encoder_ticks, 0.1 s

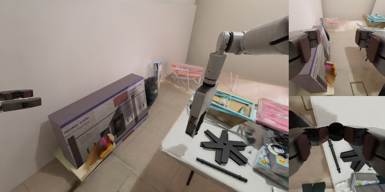R joints 39 107 65 62 31 74 -61, 541 -264 821, 0 1 -100, 72 -70 0, 29. L joints 48 -3 -33 -86 7 -45 -89, 599 515 987, 73 -61 -30, -64 -76 -1, 101. Torso joints 121. Base. Camera 55 -1 1364, 83 -1 -55, 0 -100 2
2488,3269,2791,2755,2406,2889,1357,29,2588,2013,1669,1064,2132,1536,1038,101,121,0,0,2048

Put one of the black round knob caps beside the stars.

2469,3267,2801,2739,2390,2881,1375,29,2588,2013,1669,1064,2132,1536,1038,101,121,0,0,2047
